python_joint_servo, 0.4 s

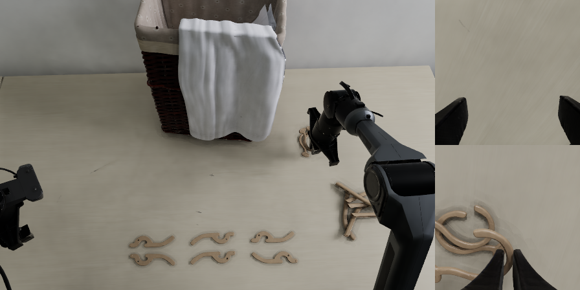R joints 5 125 -91 -2 60 82, 426 -272 50, -1 0 -100, -98 -21 1, 7. L joints 30 84 -48 1 58 88, 205 427 124, 2 2 -100, -84 -54 -2, 79. Camera -2 3 855, 48 -1 -88, 0 -100 1
right.servo_j([0.080, 2.181, -1.581, -0.028, 1.052, 1.437])
right.gripper.move(0.007)
left.servo_j([0.516, 1.462, -0.844, 0.015, 1.007, 1.536])
left.gripper.move(0.079)

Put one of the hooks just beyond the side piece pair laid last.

right.servo_j([0.080, 2.155, -1.589, -0.026, 1.072, 1.434])
right.gripper.move(0.000)
left.gripper.move(0.080)
